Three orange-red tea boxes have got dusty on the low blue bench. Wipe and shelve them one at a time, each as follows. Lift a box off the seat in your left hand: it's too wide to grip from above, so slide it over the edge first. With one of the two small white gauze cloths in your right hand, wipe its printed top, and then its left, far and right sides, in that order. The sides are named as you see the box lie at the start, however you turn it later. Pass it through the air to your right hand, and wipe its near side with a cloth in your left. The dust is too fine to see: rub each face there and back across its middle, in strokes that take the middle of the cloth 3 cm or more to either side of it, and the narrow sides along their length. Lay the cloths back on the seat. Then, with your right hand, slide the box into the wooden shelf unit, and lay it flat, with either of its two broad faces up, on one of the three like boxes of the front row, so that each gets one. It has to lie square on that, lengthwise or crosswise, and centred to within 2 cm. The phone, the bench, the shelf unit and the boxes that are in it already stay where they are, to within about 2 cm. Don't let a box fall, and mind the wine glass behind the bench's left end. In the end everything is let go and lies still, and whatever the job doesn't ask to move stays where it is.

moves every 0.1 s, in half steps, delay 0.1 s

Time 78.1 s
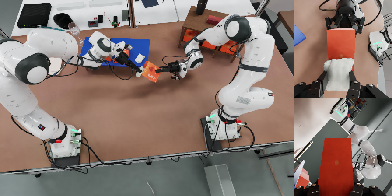C564 R504737420408480467537431438050e614643413 L481731416573564474539431438042e378619353

L479502466
R498502498 L481502468
R498502498 L486500477
R500504496 L490500483
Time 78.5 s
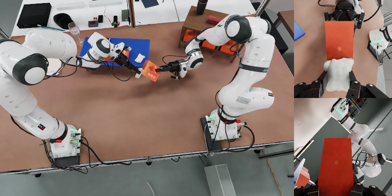C564 R504736421408479468537431438050e614643413 L479731414572564474539431438042e377618352

R500504496 L493498489
R500506496 L497498494
R500506496
R500506496
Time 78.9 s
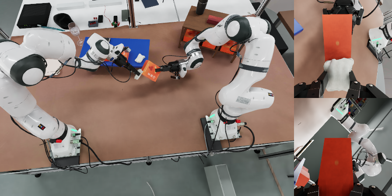C564 R504736421408479468537431438050e614643413 L478731412572564473538431439042e377617350

R500506496 L500498504
R500506496 L500498504
R500506496 L500498504
R500506496 L500498504
R500506496 L500498504
R500506496 L500498504
R500506496 L500498504
R500506496 L500498504
R500506496 L500498504
R500506496 L500498504
R500506496 L500498504
R500506498 L500498504
R500504498 L500498504
R500504498 L502498504
R500504500 L502498504
R500504500
R500504500
hold
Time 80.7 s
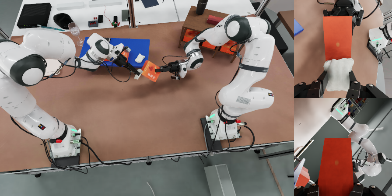C564 R504736421407479468537431438050e614643413 L478731412572564473538431438042e376617350

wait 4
L502504502500496496490
L506506505503492490490
L520502520503488484490
L533500533506484480490
L545494552505486486490
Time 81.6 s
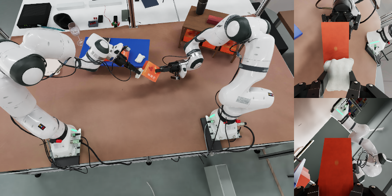C564 R504737421407480468537431438050e614643413 L480729413575561475536430439042e376617351

L556488571505490492490
L566476588502492496490
L571472599500492498490
L569474601498494502490
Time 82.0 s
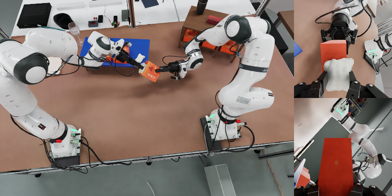C564 R504737421407480468537431438050e614643413 L486724422579557479534430437042e378619353

L567476601496496502490
L560482590496496502490
L555488579494496501490
L535494559494498501490
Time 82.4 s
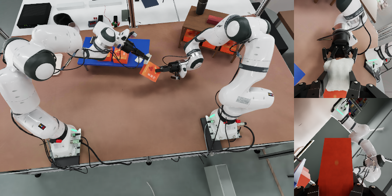C564 R504737421407480468536431438050e614643413 L494718434580557481535431437042e382623359

L520494546
L490488541497496508490
L466480543499494514490
R502500500 L448482559501488534490
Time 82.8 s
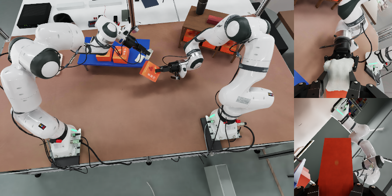C564 R504737421407480468536431438050e614643413 L495715441579558481536431437042e383626363

R506500503 L439484573503484553490
R532498523496510498490 L440484587506478567490
R558496542495518493490 L449488594509476573490
R604492572489536491490 L459514595511476573490
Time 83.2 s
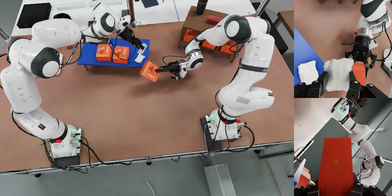C564 R505737422407480469536431438050e615643412 L483713453560579487557446438042e383626363

R642484591483550488490 L467544599511476573490
R670476598479562490490 L475602600512478569490
R682466595476568494490 L481644601512480567490
R685462583472574499490 L492658588511484555490
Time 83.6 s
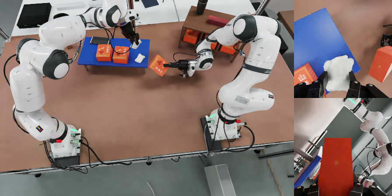C564 R523740436402483491518425436050e623640410 L473717465527596497579476443042e390633366

R682462575469576505490 L499652576510486547490
R679466565467578511490 L509614553507490531490
R677468561464578515490 L515578536506494519490
R674470554462580519490 L516548520507496511490
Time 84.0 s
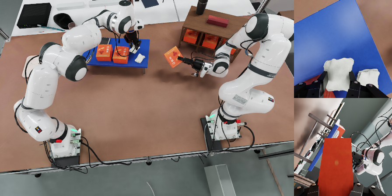C564 R549738450406483531497417444050e634634402 L470739474506600500585495448042e400648374

R670470548462580523490 L513534511505496507490
R665470537462578525490 L512524505506498505490
R662470531459576526490 L514520505506498503490
R659472523457574528490 L514518505506498503534
